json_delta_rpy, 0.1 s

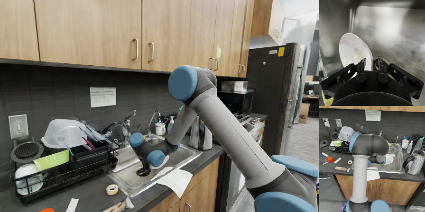R 631 111 48, 29 -50 -82, -41 70 -58, 40. Camera -104 608 579, 79 -60 -17, -60 -80 2

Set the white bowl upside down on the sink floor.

{"arm": {"position": {"x": 0.3, "y": -0.5, "z": -1.2}}}
